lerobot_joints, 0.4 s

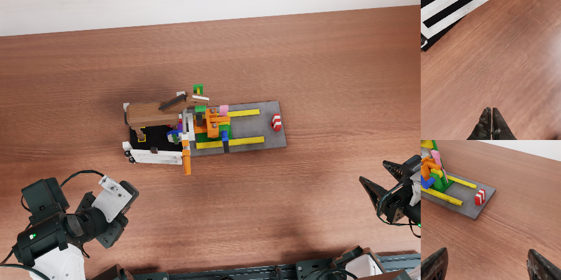R joints -66 61 44 -78 -64 -96, 193 -302 219, 79 42 -44, 47 -88 0, 59. L joints 25 52 38 -66 34 67, 173 228 144, 36 -44 -82, -71 -70 6, 0. Camera 49 61 910, 33 -4 -94, -8 -100 1
{"right_j1.pos": -65.7, "right_j2.pos": 61.3, "right_j3.pos": 43.6, "right_j4.pos": -78.2, "right_j5.pos": -64.0, "right_j6.pos": -96.3, "right_grip.pos": 62, "left_j1.pos": 25.1, "left_j2.pos": 52.0, "left_j3.pos": 37.8, "left_j4.pos": -66.0, "left_j5.pos": 33.5, "left_j6.pos": 67.2, "left_grip.pos": 0}

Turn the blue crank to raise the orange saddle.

{"right_j1.pos": -65.7, "right_j2.pos": 61.3, "right_j3.pos": 43.6, "right_j4.pos": -78.2, "right_j5.pos": -64.0, "right_j6.pos": -96.3, "right_grip.pos": 62, "left_j1.pos": -2.0, "left_j2.pos": 46.2, "left_j3.pos": 32.1, "left_j4.pos": -57.5, "left_j5.pos": 7.3, "left_j6.pos": 43.3, "left_grip.pos": 0}
